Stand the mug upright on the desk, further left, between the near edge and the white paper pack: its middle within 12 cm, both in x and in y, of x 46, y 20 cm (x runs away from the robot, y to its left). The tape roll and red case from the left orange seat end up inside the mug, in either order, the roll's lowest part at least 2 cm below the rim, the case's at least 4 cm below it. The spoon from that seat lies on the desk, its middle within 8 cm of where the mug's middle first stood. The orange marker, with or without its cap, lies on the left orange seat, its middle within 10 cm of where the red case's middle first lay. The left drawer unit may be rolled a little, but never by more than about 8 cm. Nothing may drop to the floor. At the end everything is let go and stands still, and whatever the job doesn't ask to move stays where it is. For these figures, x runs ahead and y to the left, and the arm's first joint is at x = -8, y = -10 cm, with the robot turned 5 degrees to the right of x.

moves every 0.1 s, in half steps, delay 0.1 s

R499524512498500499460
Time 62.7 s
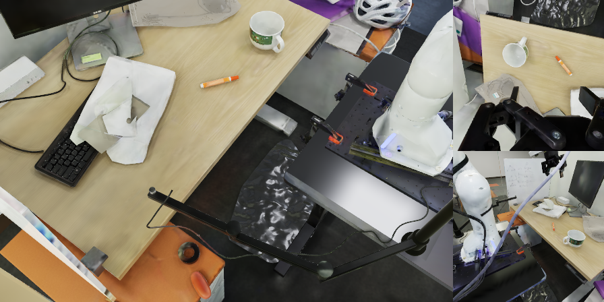C560 R531692486495595530457525413088e635607406

R497550525496500499460
R497574539492500497460
R497590549491500499469
R495594555490500497480
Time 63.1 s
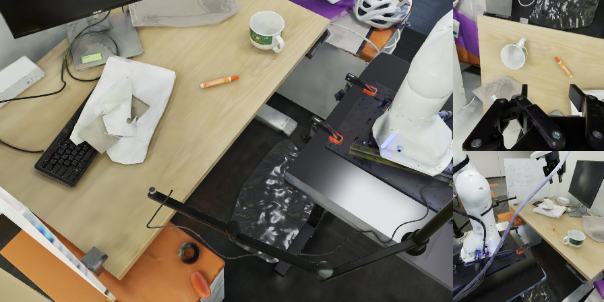C560 R530700489496596527456523413054e631606410

R495594555491500496489
R495592555492498497500
R493590554492498497500
R492588556492498497500
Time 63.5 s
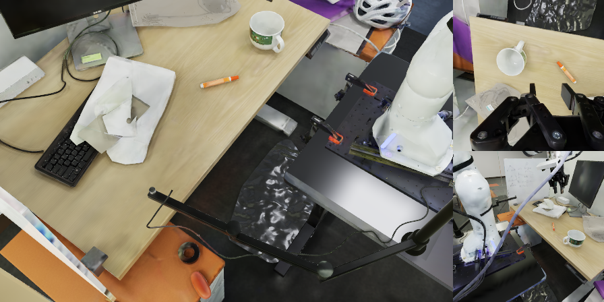C560 R530714495498597522456519412044e622605418

R493588559492498497500
R490586559491498499500
R489586561491498499500
R487588560490498497500
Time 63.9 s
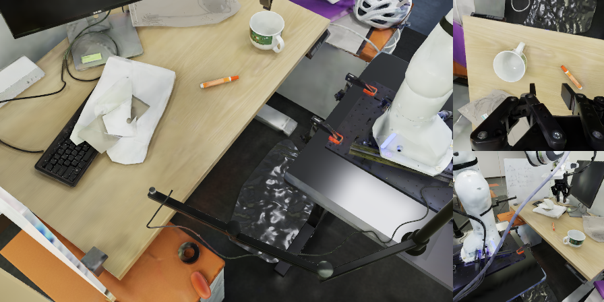C560 R530725501499598519456517412044e614605425

R485588558490500497500
R483588559490500497500
R483590559488500499500
R483590559488500499500
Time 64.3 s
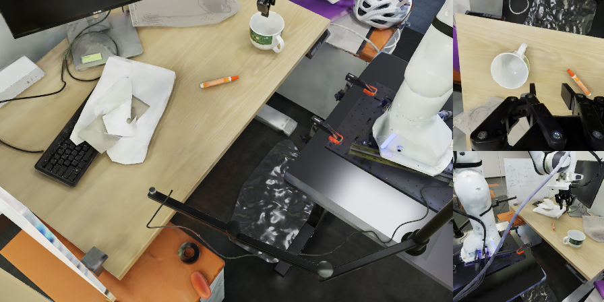C560 R530740509501599514456513411044e603609436

R484590560490500500500
R484584557491498499500
R486574551491498499500
R486562544493498500500
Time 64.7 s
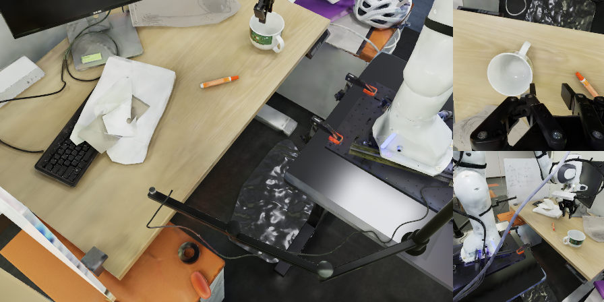C560 R529751514502600510456510411044e595613444

R486544534
R486534530
R490528525496500502500
R491524523
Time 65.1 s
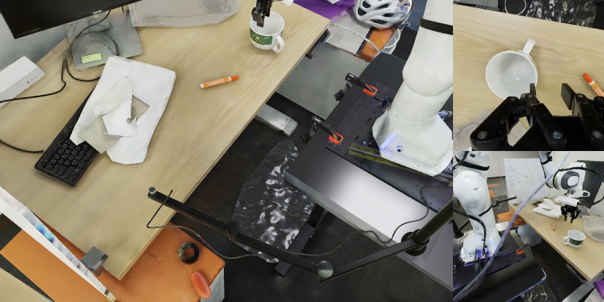C560 R529758518503600507456508411044e590617450

R492522521
R492520519
R492520519496500502500
R493520517
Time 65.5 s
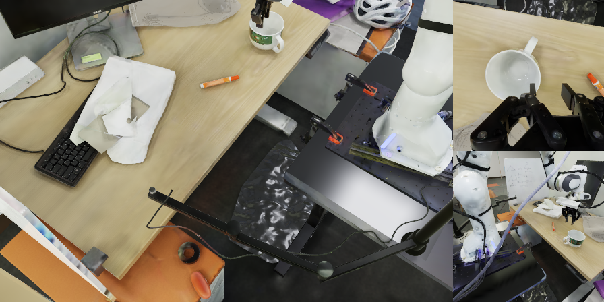C560 R528761520504600507456507411044e588619453

R493518517
R492514514
R491508509
R493504507
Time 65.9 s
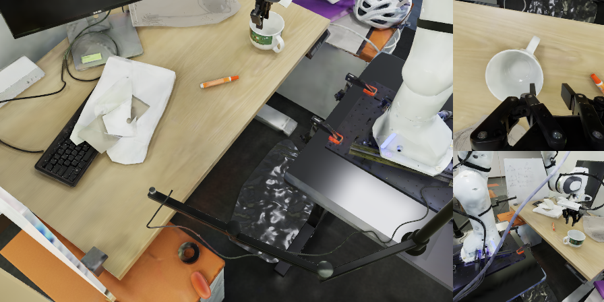C560 R528764522504600506455507411044e587621454

R493502507
R494500505
R494500505
R494500505
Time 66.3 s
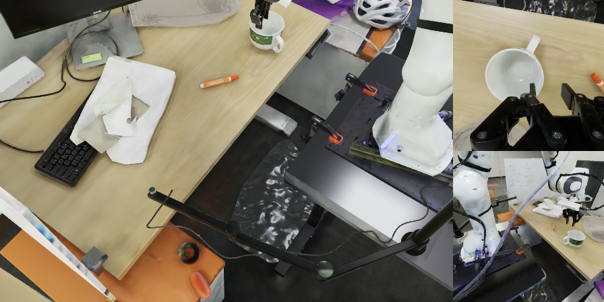C560 R528764522504600506455507411044e586621455

R495502504
R497502500
hold
hold
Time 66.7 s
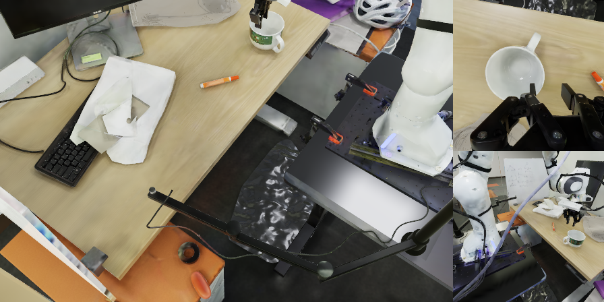C560 R527764523503600505456506411044e586622456

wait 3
R500520500
R502542501
R503562502
R503572502
R502570504
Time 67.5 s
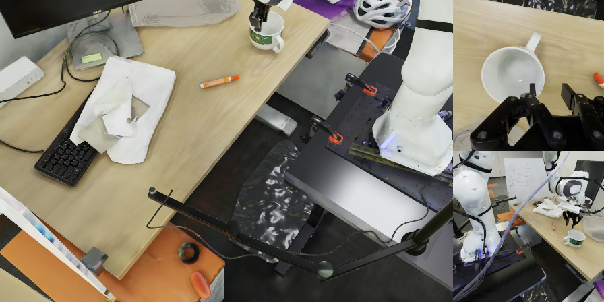C560 R528769522502600505456505410044e585624457

R500560507
R500542507
R499532509
R498524506
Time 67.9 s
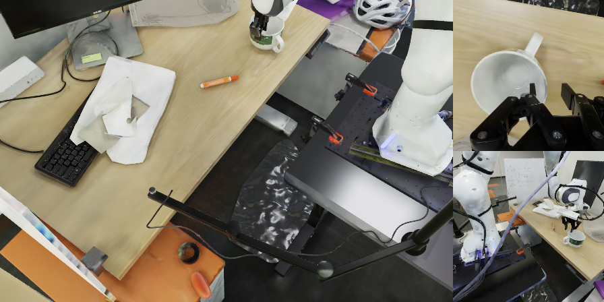C560 R528778522502600505456505411044e581628461

R498520506
R499520504
R501522506
R502522504
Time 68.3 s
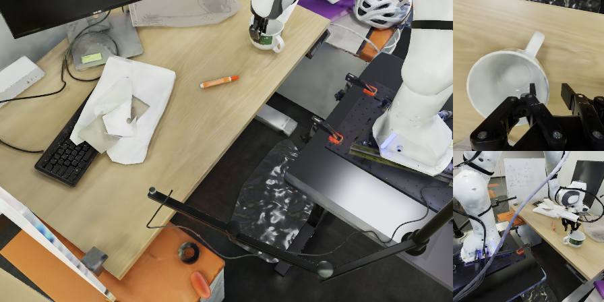C560 R528781523502600505456505411044e580631463

R502520504
R502514504
R500508503
R500502503
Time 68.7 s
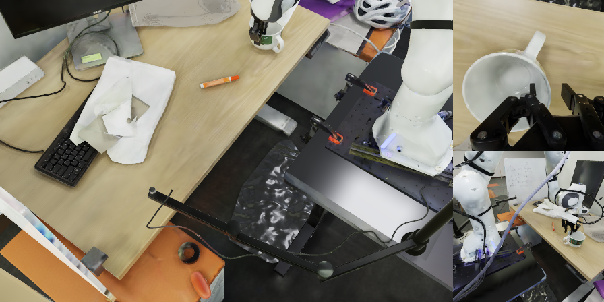C560 R528783523502600504456505411044e579632464

hold
hold
R500500503500500500460
R502500501500500500460
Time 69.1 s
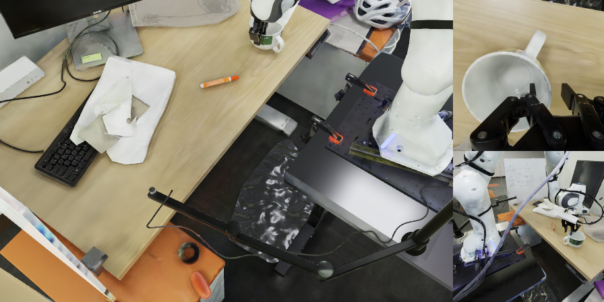C560 R528783523502600505456505411040e579632464

R502500501500500500460
R502500501500500500469
R500500500500498500480
R500500500500498500490
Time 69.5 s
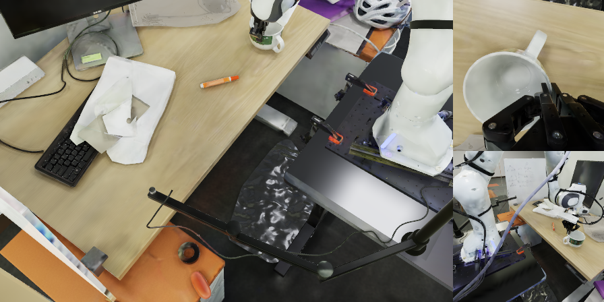C560 R528783523502600505455505411006e579632464

R500502500500498497494
R501500498500498497494
R500500500500498497494
R500500500
R500500500
R500500500
R501500498
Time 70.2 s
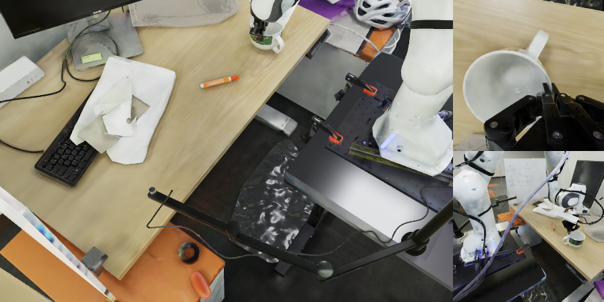C560 R528783523502600505456505410006e579632464

R497472493
R493444485
R479434460500496500494
R467424440502492501494
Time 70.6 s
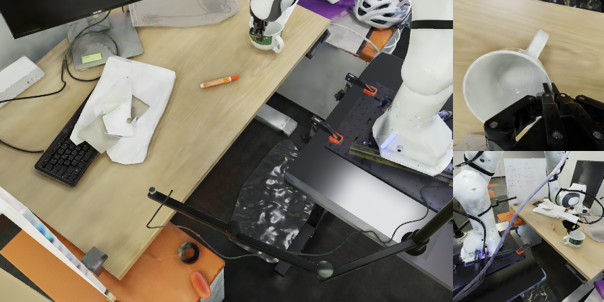C560 R527782522503600504457505410006e579631463

R461422421503488502494
R476434431502492501494
R480448424502492501494
R483460421502492501494
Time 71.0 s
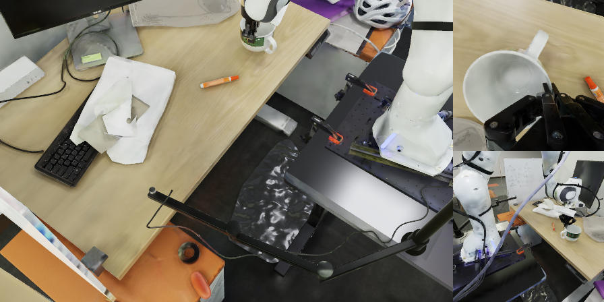C560 R520777514502600504464504407006e579629459

R477466415503492500494
R482468428504494501494
R477468425503494502494
R474466423503492502494
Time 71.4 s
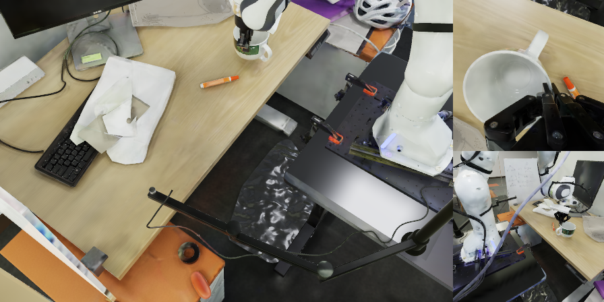C560 R514777503503600503471504404006e577627454

R469466416505490503494
R477466432505494503494
R475466428505494503494
R473466427504492505494
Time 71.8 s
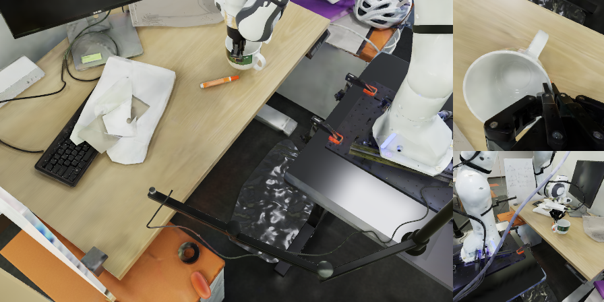C560 R509777493504600503477504403006e575627451

R468466421504490505494
R476468434504494505494
R473468431504494505494
R472468429505492503494
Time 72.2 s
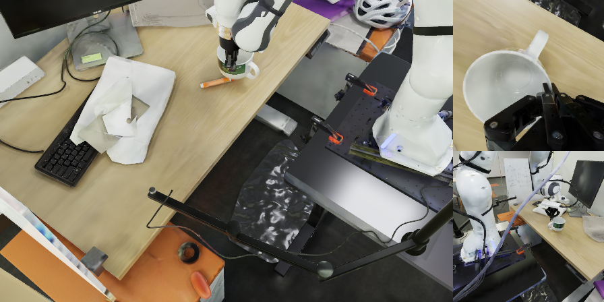C560 R503776482503600503484503401006e573626447

R466468420505490503494
R475468435505494503494
R472470433504494505494
R470470432504492505494
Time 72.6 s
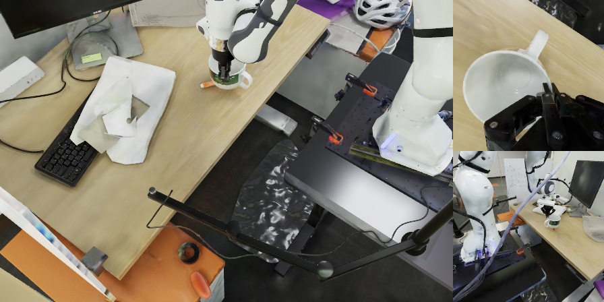C560 R498776471503600503491504400006e571626444

R463470424504490505494
R470470439505494503494
R464472437505492503494
R460474435505492503494
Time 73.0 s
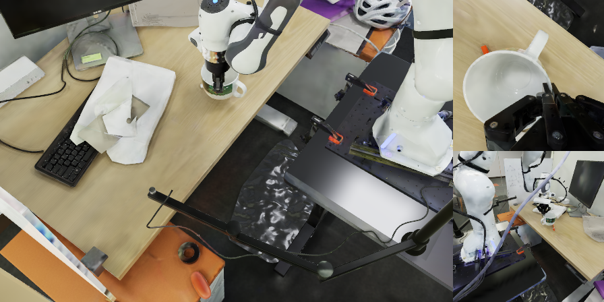C560 R493776460502600504498504400006e570626440

R456476427503490502494
R464478440503494502494
R461482438502494501494
R458484435502492501494
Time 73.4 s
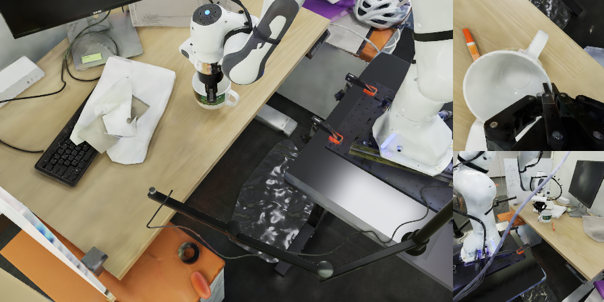C560 R488775451501600504505504400006e568627437

R452486426502490501494
R459486441503494502494
R458486438503494502494
R456486434503492502494
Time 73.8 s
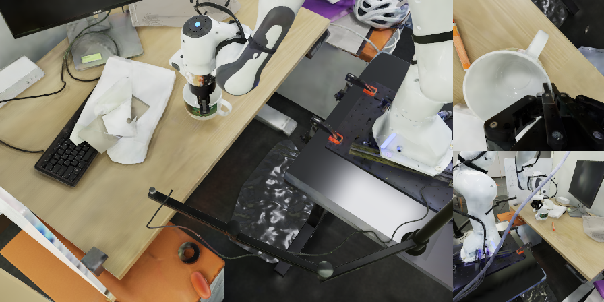C560 R482775441500600504511504401006e565628434

R452486426503490502494
R459484441502492501494
R458494438503494500494
R459502441503494500494
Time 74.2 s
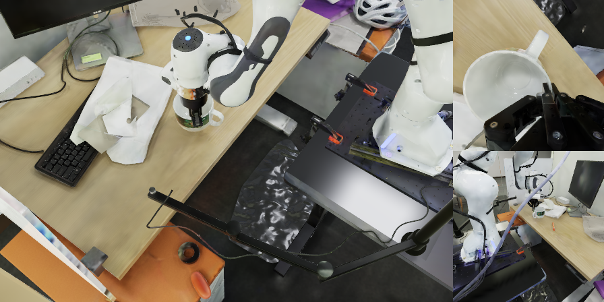C560 R476775429500600504519504402006e562631431

R459508444503494502494
R461508445503494502494
R471504462
R477506477
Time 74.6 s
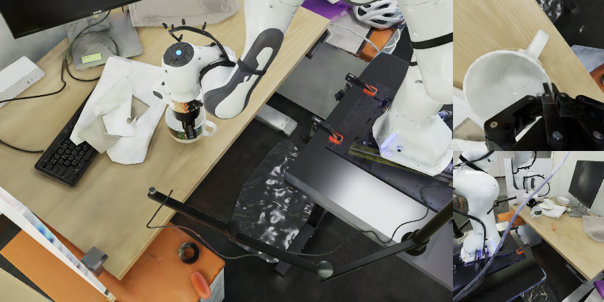C560 R472777422500600504524504403006e559634429

R484508488
R487510493
R489510495
R487508493
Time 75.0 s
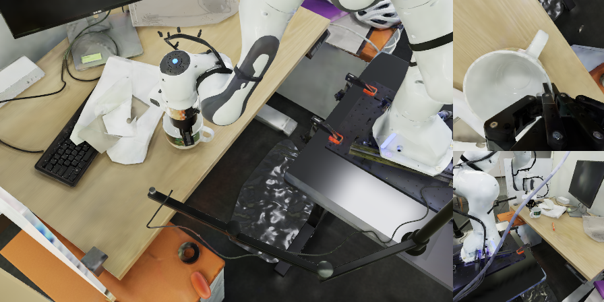C560 R471781420500600504525504403006e556637428

R487506493
R486504495
R486504495504502505494
R488504496
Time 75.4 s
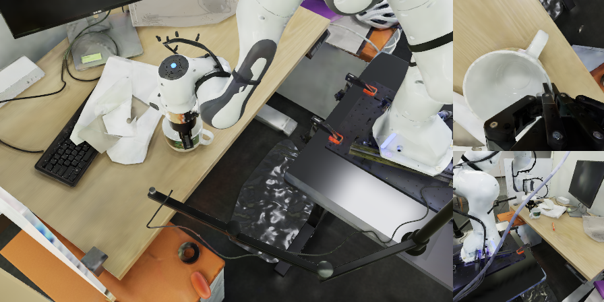C560 R470783419501600504525504403006e555638428

R490504497
R491504499
R494504498
R494504498
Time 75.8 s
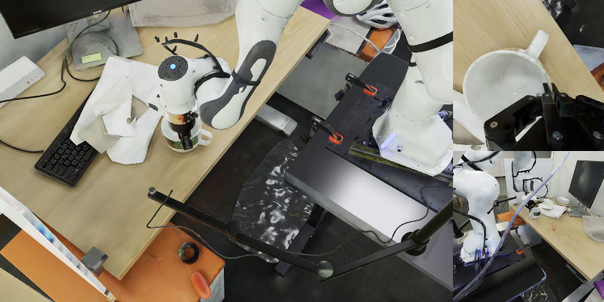C560 R470783419500600504526504403006e555639427

R494504498
R496502499
hold
hold
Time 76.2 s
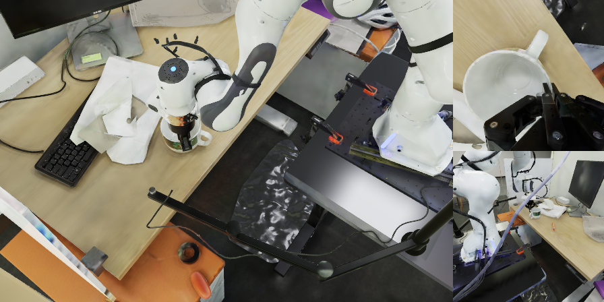C560 R469783418499600506524506403006e555639426

hold
hold
hold
hold
R502500501498500499530
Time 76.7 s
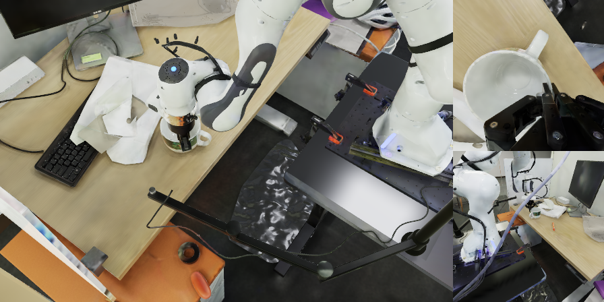C560 R469783418499600505524506403006e554639426

R502500501498500499530
R502500501498500499528
R503500500498500499519
R503498500498500499509
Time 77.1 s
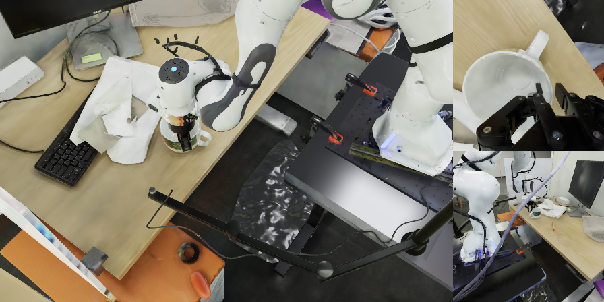C560 R469784419499600505524506403035e554639426

hold
hold
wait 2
R501496498
R501496496
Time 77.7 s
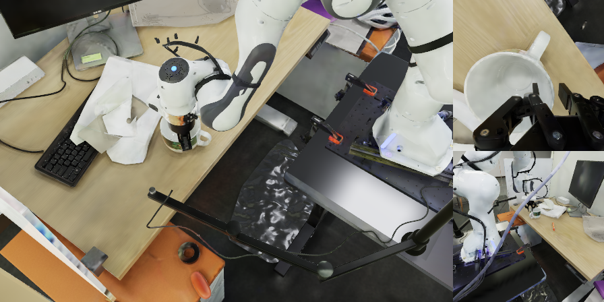C560 R469784419499600505524506403036e554639427

R501496496
R502466497
R503436500
R512412469496490502500
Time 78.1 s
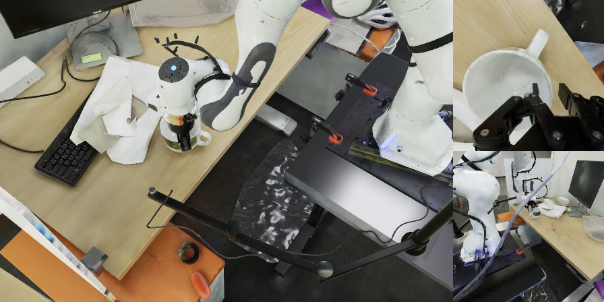C560 R468782418498600505524505403036e556638427

R524398436491478506500
R538426412487472508500
R553460405485468507500
R555490409484468508500
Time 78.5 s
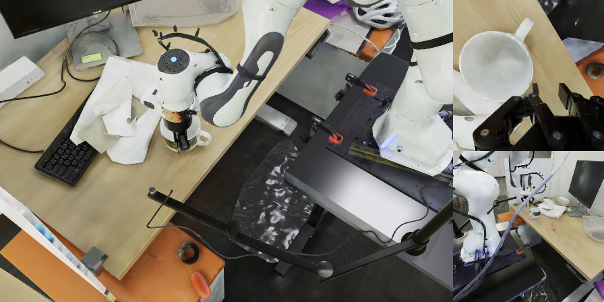C560 R467771409494600500533502406036e559633427

R552516414484468508500
R545530419484468508500
R539538417484468508500
R526530443487478508500
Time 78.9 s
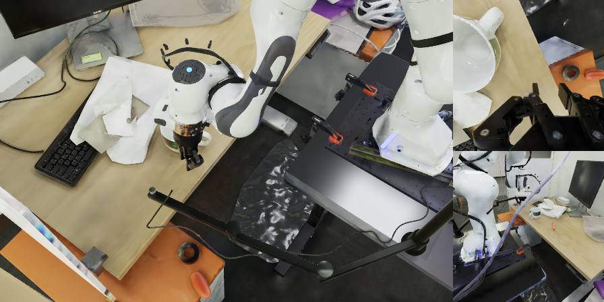C560 R474773394491599490551496414036e560632427

R524542446485478507500
R523552447485476507500
R525562437484472508500
R522554449488478506500
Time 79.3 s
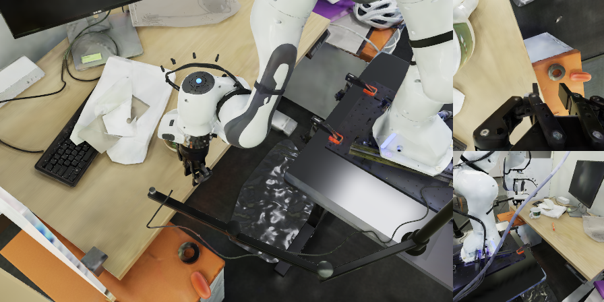C560 R476778386490598484560493420036e558634428

R524558449487478508500
R524562449487476511500
R528570444485472514500
R525560454487478511500
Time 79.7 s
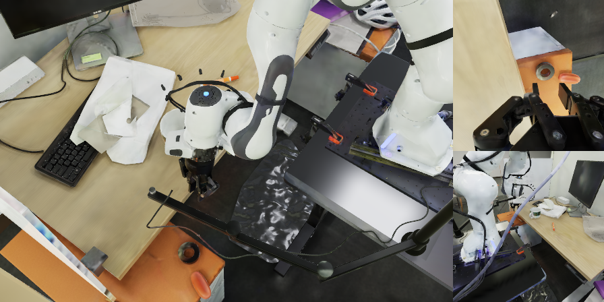C560 R479786378489597476569490428036e554641430

R528564451485478511500
R528564447483476513500
R531568439482474514500
R526556450485478511500
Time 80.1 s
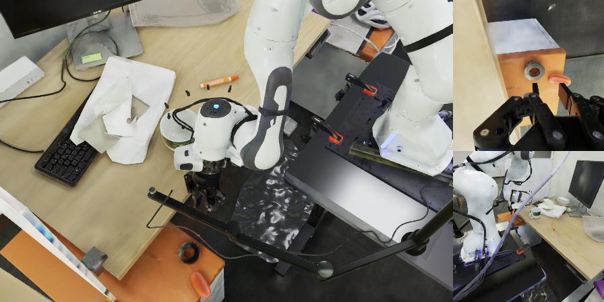C560 R484796369487594467578489439036e549650432

R526560447485478511500
R522560442483476513500
R520566433481474516500
R516556447483480513500
